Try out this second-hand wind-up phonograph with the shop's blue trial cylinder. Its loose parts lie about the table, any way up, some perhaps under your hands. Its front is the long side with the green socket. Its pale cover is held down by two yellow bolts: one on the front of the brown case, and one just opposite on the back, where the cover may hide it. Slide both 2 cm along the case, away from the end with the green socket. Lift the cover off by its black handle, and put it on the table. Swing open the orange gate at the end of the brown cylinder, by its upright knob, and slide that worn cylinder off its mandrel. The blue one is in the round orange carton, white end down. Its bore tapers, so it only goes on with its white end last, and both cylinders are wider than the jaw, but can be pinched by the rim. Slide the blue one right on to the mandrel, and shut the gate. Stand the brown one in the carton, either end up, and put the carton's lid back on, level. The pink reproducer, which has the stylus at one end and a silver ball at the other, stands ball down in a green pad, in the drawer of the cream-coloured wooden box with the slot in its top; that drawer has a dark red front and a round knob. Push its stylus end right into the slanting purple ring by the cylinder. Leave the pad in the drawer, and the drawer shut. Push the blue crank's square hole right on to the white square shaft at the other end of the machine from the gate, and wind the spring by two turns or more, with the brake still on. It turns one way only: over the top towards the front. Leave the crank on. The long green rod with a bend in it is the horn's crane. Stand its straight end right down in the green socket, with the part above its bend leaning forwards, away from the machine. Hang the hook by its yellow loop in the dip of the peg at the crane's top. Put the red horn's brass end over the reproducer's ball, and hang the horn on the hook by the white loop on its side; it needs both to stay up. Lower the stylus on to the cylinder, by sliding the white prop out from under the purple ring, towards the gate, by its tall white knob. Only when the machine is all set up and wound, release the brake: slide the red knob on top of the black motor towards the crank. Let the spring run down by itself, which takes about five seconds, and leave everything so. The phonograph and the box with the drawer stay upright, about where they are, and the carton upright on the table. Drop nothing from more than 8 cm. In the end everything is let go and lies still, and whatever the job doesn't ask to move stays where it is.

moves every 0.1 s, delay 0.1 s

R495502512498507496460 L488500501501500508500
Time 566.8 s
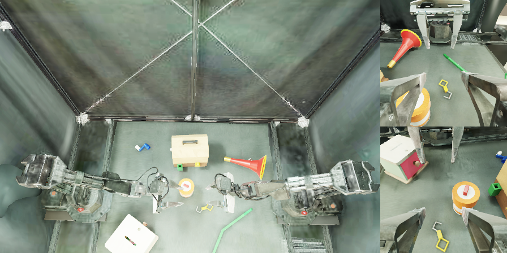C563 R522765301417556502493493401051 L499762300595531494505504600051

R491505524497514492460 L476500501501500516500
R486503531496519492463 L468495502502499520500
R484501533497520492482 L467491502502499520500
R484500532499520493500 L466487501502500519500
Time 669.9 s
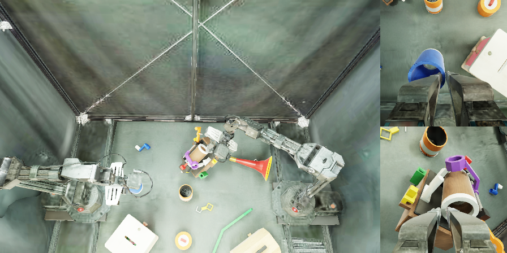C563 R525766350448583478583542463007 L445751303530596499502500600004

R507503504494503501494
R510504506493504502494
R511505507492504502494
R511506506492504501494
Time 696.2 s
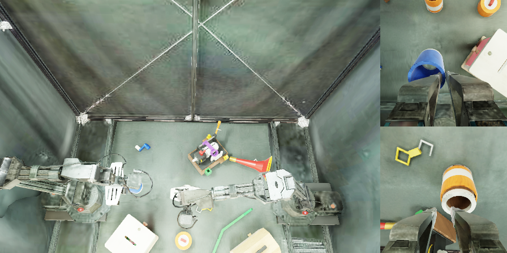C563 R507783310510595529599492490026 L445751303530596499502501600004

R501486517492517506518
R503487530491520506500
R504485539491522507500
R505484541491522507500
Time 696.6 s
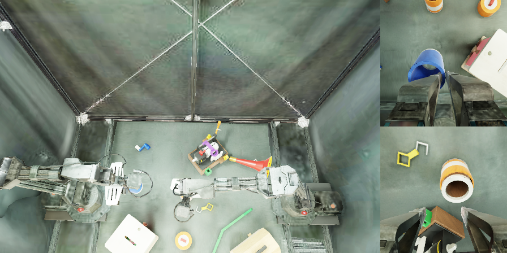C563 R508778314509598518596497472050 L445751303530596499502501600004

R503488528494515506500
R503489527495514506500
R504489529494516506500
R504492524495513504500
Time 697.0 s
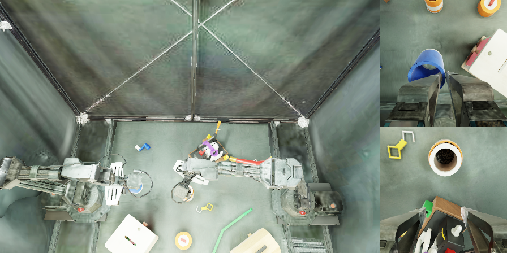C563 R509774325504599510589501454050 L445751303530596499502501600004

R506491531494515505500
R506489533493517506500
R504490525495513505500
R505493526495513505500
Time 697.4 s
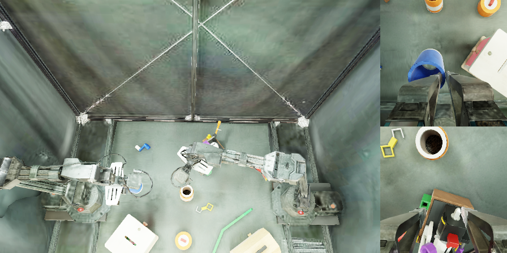C563 R512771335500600502580501440050 L445751303530596499502501600004

R505494523495513505500
R506494522495513505500
R506497517496510503500
R506499514496509503500
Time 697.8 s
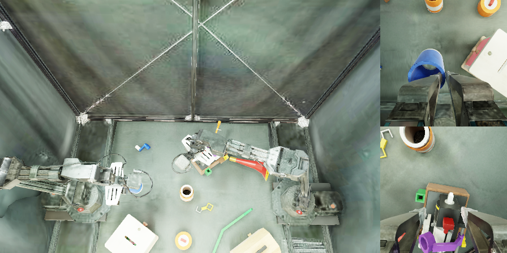C563 R514768343494600498571503429050 L445751303530596499502501600004

R507501510496509502500
R507502510496508502500
R507503510497507502500
R506503508497507501500
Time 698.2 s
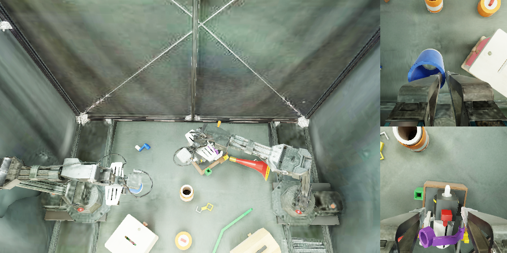C563 R515767346491599495565502424050 L445751303530596499502501600004

R505502508497506501500
R505503507497506501500
R505503506497506501500
R504502505498504501500
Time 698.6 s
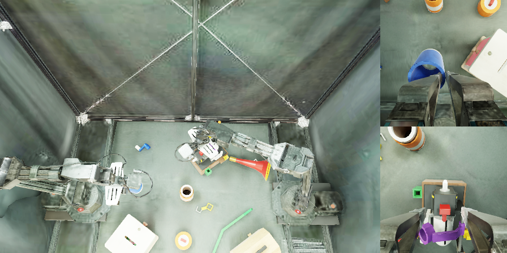C563 R517767349489599493561501421050 L445751303530596499502501600004

R502502503
R502503501
R501503501
R501503501
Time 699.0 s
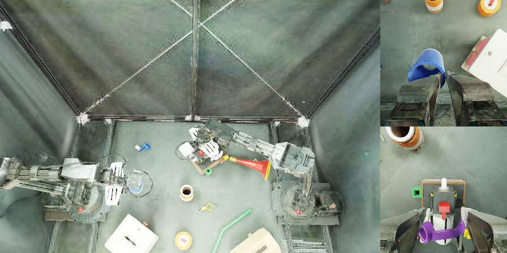C563 R517767349488599493559502420050 L445751303530596499502501600004

R501503501
R501503501
R501503500
hold
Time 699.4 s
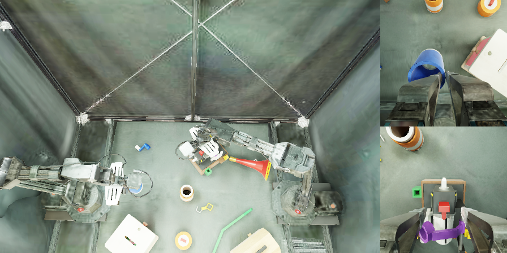C563 R517767349488599493559501419050 L445751303530596499502501600004

R500502500
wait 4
R500504500
R499507499
R499509499
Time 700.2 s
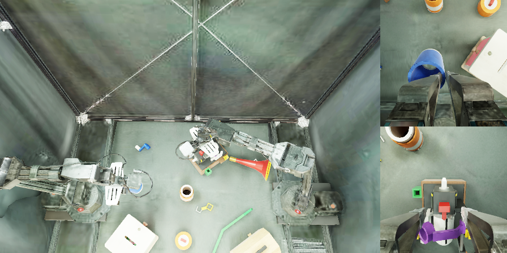C563 R517768349488599492558501419050 L445751303530596499502501600004

R499510498
R499510498
R498510497
R499508499499500498500
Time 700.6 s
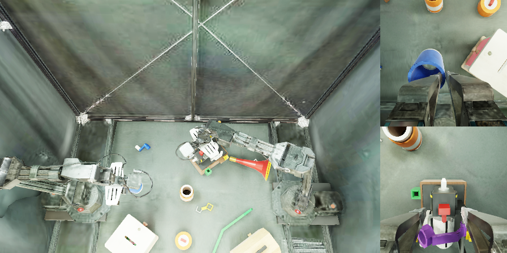C563 R517770349487599493558501419050 L445751303530596499502501600004

R500507501
R500505501
R498502501
R498501500
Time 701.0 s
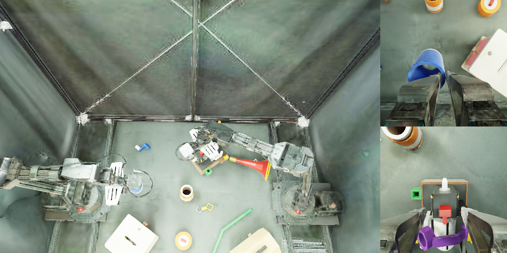C563 R518772349489599492558500418050 L445751303530596499502501600004

R497501500
R498501500
R498501500
R498503500
R497505498
R497507497
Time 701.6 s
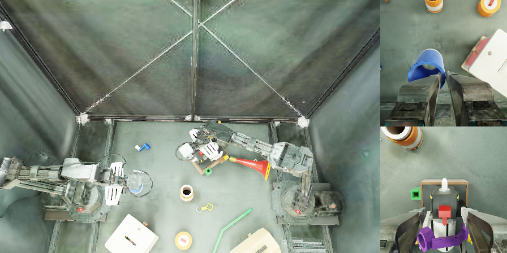C563 R518772349489599492558500418050 L445751303530596499502501600004

R498507497
R498508496
R499510495
R499512495
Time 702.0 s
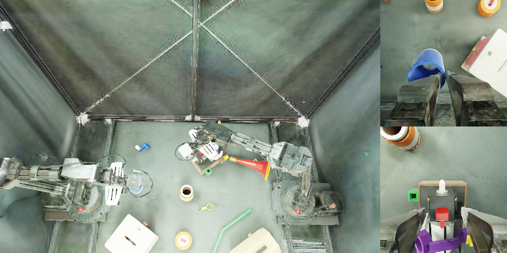C563 R516774350488599492558501418050 L445751303530596499502501600004

R500510495
R500510495
R500510495
R500512495
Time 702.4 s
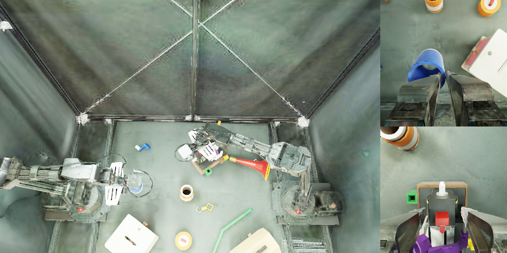C563 R516776350488599492558501418050 L445751303530596499502501600004

R500510495
R500510496
R501511497
R501511497
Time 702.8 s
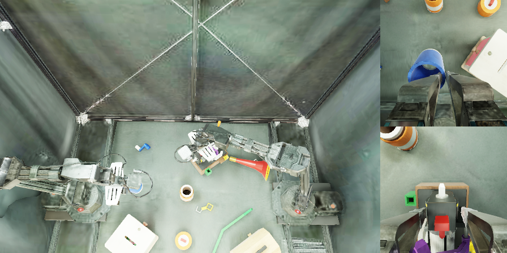C563 R516778349488599492558500418050 L445751303530596499502501600004

R501510498
R500500500500500500500
R500500500
hold
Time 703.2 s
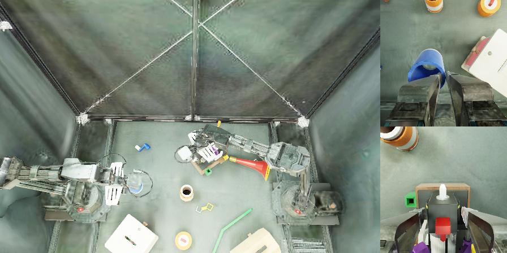C563 R516779349488599492557500418051 L445751303530596499502501600004

hold
R501500499
R502498499
R502497499
R502495499500499499500
R502495499
R501496500
R500496500
R500496500
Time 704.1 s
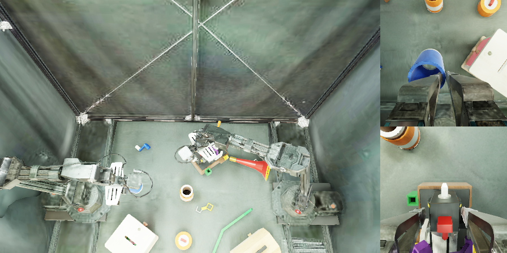C563 R517779349490599491558499418051 L445751303530596499502501600004

R500497500
R499497500
R499497500
R499497500
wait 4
R500499500500500500460
R500499500500500500460
R500500500500500500460
R501500499500500500460
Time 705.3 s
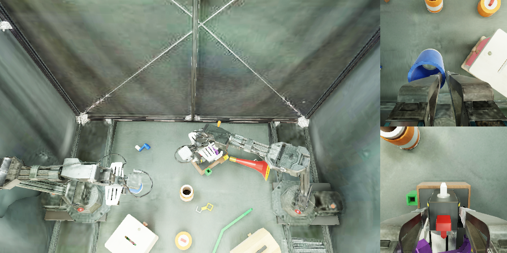C563 R517778349489599492558499418045 L445751303530596499502501600004

R500500500500500500460
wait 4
R494500502500503500490
R487500503500506500490
R481501505500509501460
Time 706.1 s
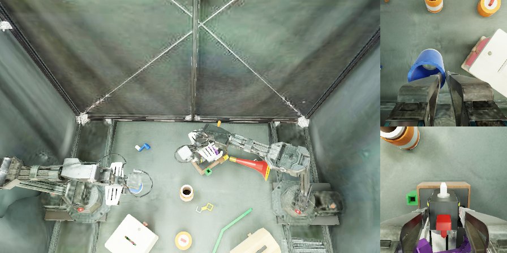C563 R516778349490599492556499417042 L445751303530596499502501600004

R479504506500509500461
R478504506500509500461
R478504505500509500461
R478504506500510501490
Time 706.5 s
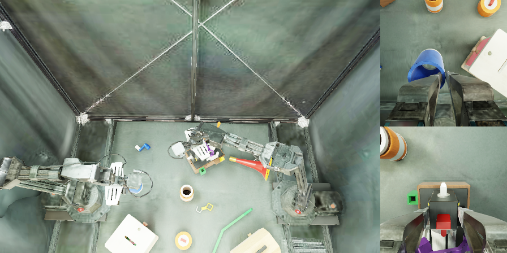C563 R510777351489599493546499411040 L445751303530596499502501600004

R478504506500511501490
R477504506500511501490
R477504506500511500490
R478504507500512500490
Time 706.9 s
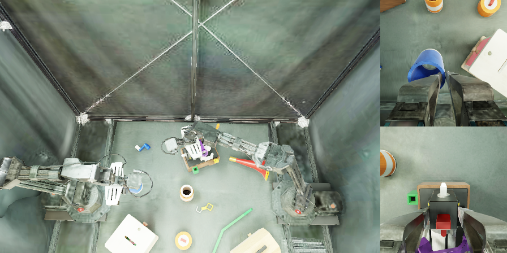C563 R504777354488599495533499406040 L445751303530596499502501600004

R479504507500512500490
R486504505500508501490
R486504504500507501490
R486504505500508501490
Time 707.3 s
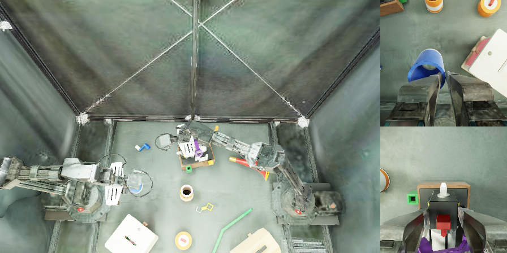C563 R499777356488599497521499402040 L445751303530596499502501600004

R486504506500508501490
R490504503500505500490
R491504503500504500490
R490504503500505500490
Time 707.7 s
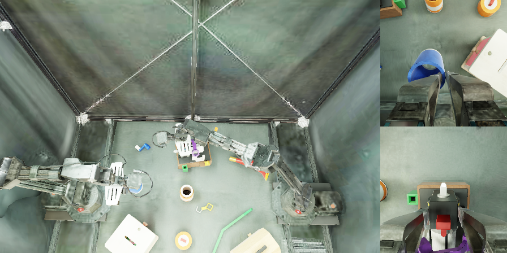C563 R495777357487599498513499401040 L445751303530596499502501600004

R489504504500506501490
R490504505501507501490
R491504505500506500490
R493504503500503500490
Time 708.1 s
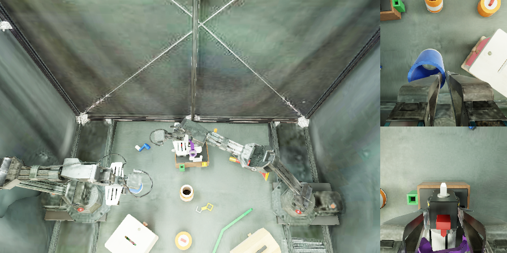C563 R493777358487599499506500400040 L445751303530596499502501600004

R496504502
R497504501
R497504501
R497504501
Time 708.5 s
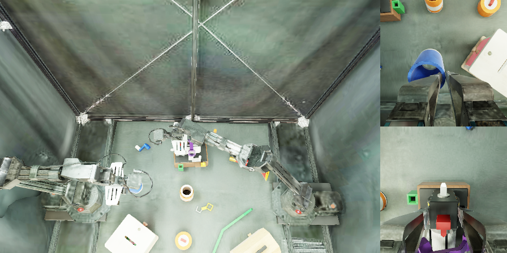C563 R492777358488599499505499400040 L445751303530596499502501600004

R498505501
R498504501
R498504501
R499502501
R500500500
R500501500500500500514
R500500500500500500512
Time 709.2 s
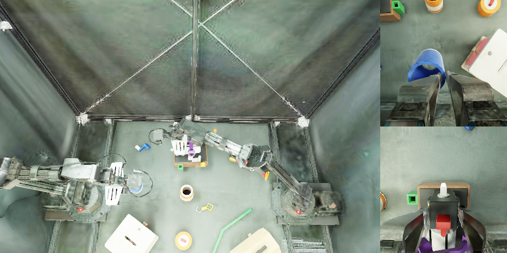C563 R492777358487599499505500400040 L445751303530596499502501600004

R499500500500500500511
hold
R502502499
R502504499
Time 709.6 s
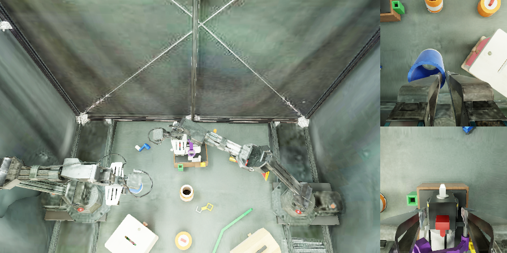C563 R491777359486599500505500400051 L445751303530596499502501600004

R502503499
R502504499
R501502499
R501502499
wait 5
R502489501
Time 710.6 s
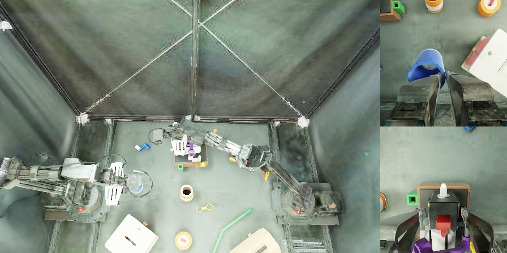C563 R492777358487599499505500400051 L445751303530596499502501600004

R504478501
R502471501503498503475
R499470502507497505475
R497472502512494509486
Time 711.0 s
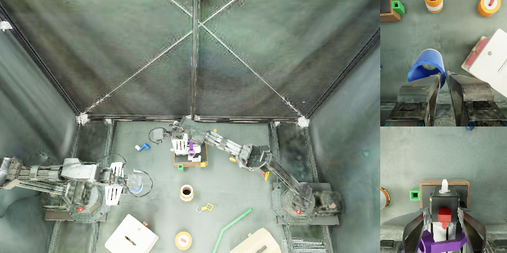C563 R493774358488599500505500400034 L445751303530596499502501600004

R495472501516491513500
R494476500518491515500
R495479499519491516500
R497480499518492516500
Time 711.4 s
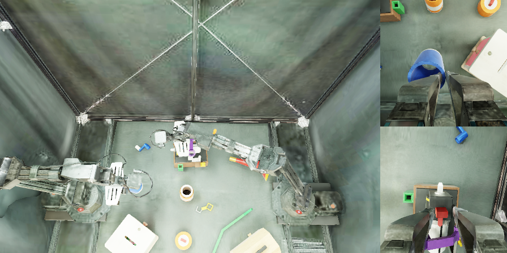C563 R492769359476596515513518402027 L445751303530596499502501600004

R498481499518492516500
R499480499518492517500
R500481497517492517500
R502479496515492518500 L513503499500498492497
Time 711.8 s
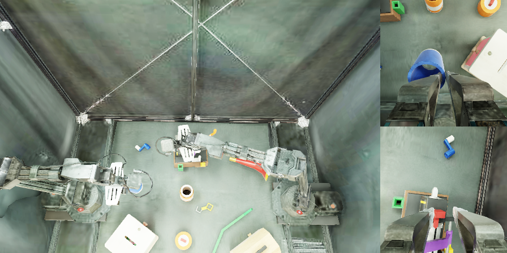C563 R491766358457585530517540410027 L445751303530596499502501600004

R504479495515492518500 L527503500500495484497
R507478493514491519500 L535504500499493480497
R509478492513490519500 L537503501499493479497
R511477490512489518500 L536502503499493479497
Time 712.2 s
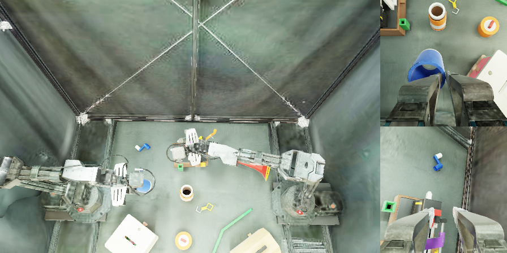C563 R493761356438568538515558420027 L454752304546589501494502600004

R513477490511488518500 L536501504499493478497
R517476490510488518500 L535499506499493478497
R521477491509488518500 L535499506498494479497
R524478490508487518500 L534497508498494479497
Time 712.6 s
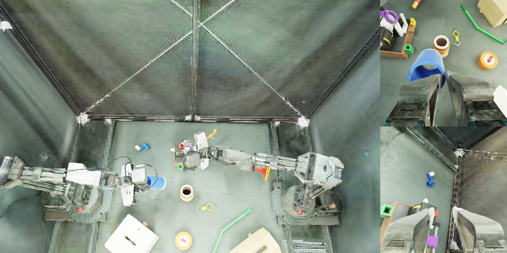C563 R498754351420549535513571430027 L467752306568573505485507599004

R525478489508487518500 L533497511497494479497
R528477487508487517500 L532494515496495478497
R531477485508486516500 L531493516496496478497
R532478484506486515500 L529491517494496479497
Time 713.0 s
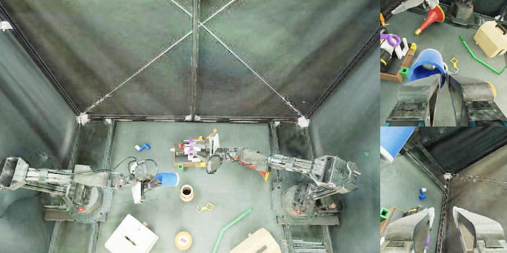C563 R507746346407527524508579440027 L479750310584553508480517597004

R533480484506487515500 L526491516494498481497
R525487489504491510500 L518493513496499486497
R525488488504491510500 L516491513495500487497
R527487486504490510500 L518490514494501486497
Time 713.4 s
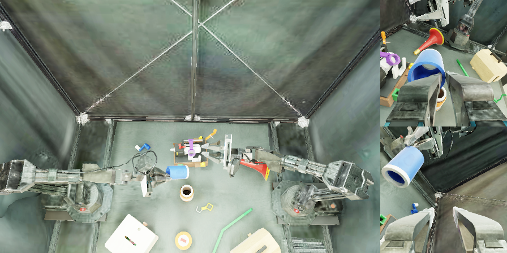C563 R518739340401510511502585447027 L488746315594534509481529594004

R525488488503491509500 L516491514497502488497
R515494495501495505500 L516489515495503487497
R505501499 L516487515494503486497
R501504501 L515485516494503487497
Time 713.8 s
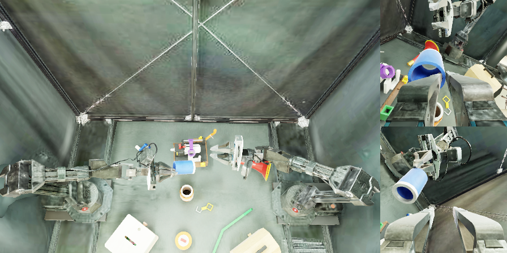C563 R525734336400500502499588452027 L494744320598520505487539591004

R500505502 L513483513495503488497
R500505503 L510485511497503490497
R500505503 L508486509498503492497
R499505502 L506488508498502494497
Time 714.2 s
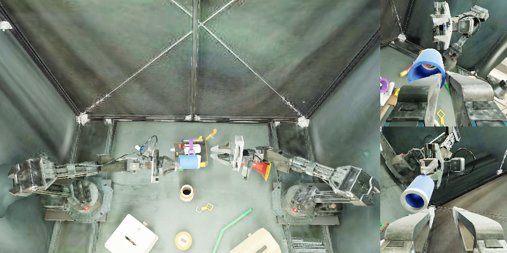C563 R525734336400499502499587452027 L498741325600508501495546589004

R499504503 L505488507498501494497
R500503502 L505489506498501494497
R500501502 L505489506498501494497
L505488507498501495497
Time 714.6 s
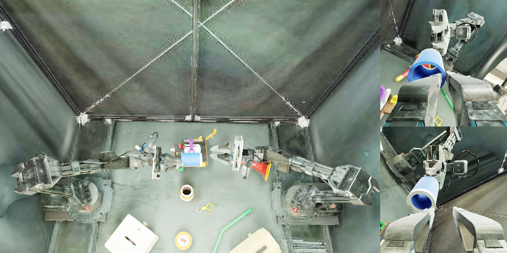C563 R525735336400500502499587451027 L499739327600503499499549587004

L503490505499501496497
L501491503501501497497
L501494502
L500494501
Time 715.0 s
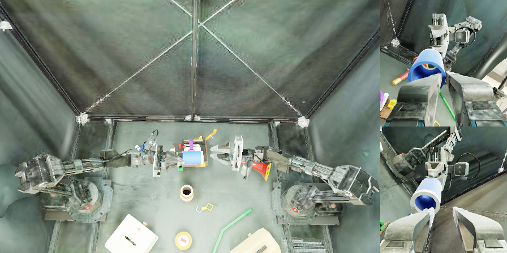C563 R525735337400500502499587450026 L500738328600501498502550586004

L500493501
L500494501
L500494501
L500495501
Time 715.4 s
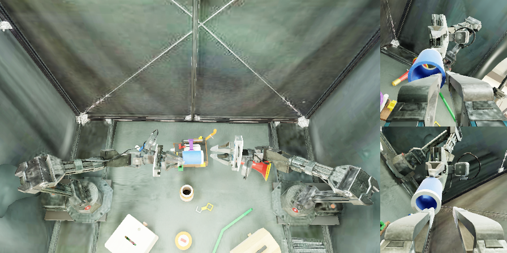C563 R525735337400500502499587450026 L500737328600500498502550587004

L499497501
L500497499
L500498500
hold
hold
